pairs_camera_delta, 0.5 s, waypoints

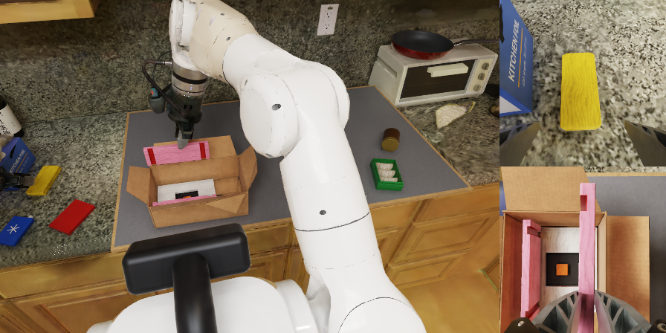R -163 -53 783, -25 72 64, -19 -69 70, 12. L -641 44 891, 4 10 99, 100 4 -4, 71. Camera 735, 0 -72 -69

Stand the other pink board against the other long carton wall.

R: position x=+5 y=+8 z=+8 rotation rx=-0.3 ry=-0.1 rz=+0.0 grip=-12 | L: position x=+0 y=+0 z=+0 grip=+1
